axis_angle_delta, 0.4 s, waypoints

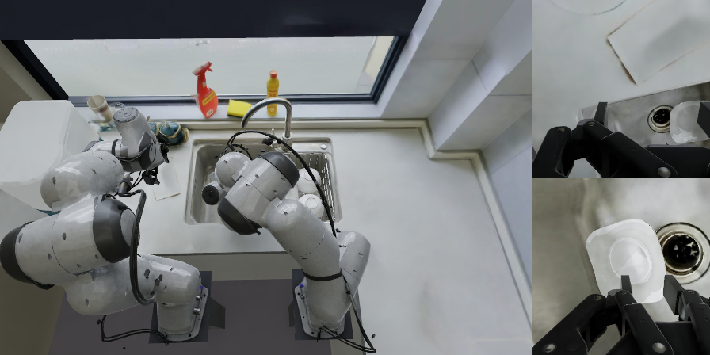R 458 65 159, 50 -20 -85, -76 37 -53, 39. L 410 334 390, 0 0 -100, 97 -25 0, 89. Camera -147 -45 1421, 46 -1 -89, -2 -100 1

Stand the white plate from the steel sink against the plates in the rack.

right position: 1.0 0.8 -5.6; rotation: -0.30 0.28 0.91 11.0; gripper: 4.0
left position: 0.0 0.0 0.0; gripper: 8.8
